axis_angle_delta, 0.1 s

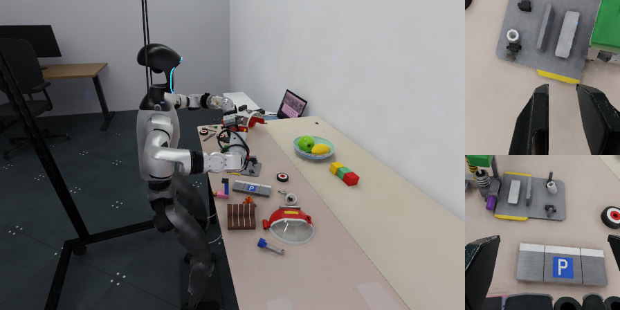R 258 -192 140, 40 74 -54, 91 -41 9, 81. L 292 48 92, 9 -58 -81, -94 20 -26, 21. Camera 69 -845 587, 20 83 -53, 97 -23 0

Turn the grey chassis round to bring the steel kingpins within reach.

right position: 0.0 0.0 0.0; gripper: 8.2
left position: 2.8 -1.5 -1.4; rotation: 0.99 0.07 -0.11 11.0; gripper: 2.1
